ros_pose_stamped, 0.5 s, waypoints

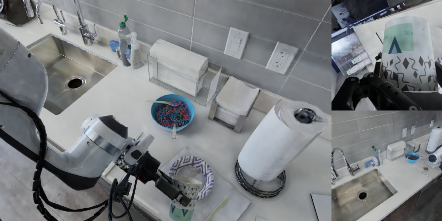R 466 -391 103, 6 -93 -37, 39 36 -85, 77. Camera 290 -451 724, 51 36 -78, 58 -81 0
pose: {position: {x: 0.4664, y: -0.3906, z: 0.1028}, orientation: {x: 0.149, y: 0.815, z: -0.544, w: 0.133}}
gripper: {position: 0.0767}

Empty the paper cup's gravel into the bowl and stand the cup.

pose: {position: {x: 0.4708, y: -0.4071, z: 0.0968}, orientation: {x: 0.109, y: 0.821, z: -0.548, w: 0.117}}
gripper: {position: 0.0771}
